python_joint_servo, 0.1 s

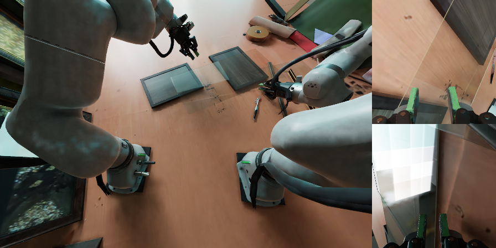R joints -26 21 -3 -146 111 129 -73, 473 -406 30, 70 44 -56, -47 -30 -83, 20. L joints -20 53 15 -72 -57 101 38, 656 16 94, -28 -66 -70, -25 -66 71, 40. Camera -61 6 600, 41 6 -91, 7 -100 -3
right.servo_j([-0.457, 0.374, -0.048, -2.540, 1.931, 2.251, -1.279])
right.gripper.move(0.020)
left.servo_j([-0.350, 0.932, 0.263, -1.261, -1.000, 1.763, 0.665])
left.gripper.move(0.040)

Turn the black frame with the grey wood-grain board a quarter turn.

right.servo_j([-0.475, 0.296, -0.067, -2.605, 1.900, 2.265, -1.250])
left.servo_j([-0.444, 0.724, 0.356, -1.590, -0.938, 1.933, 0.615])
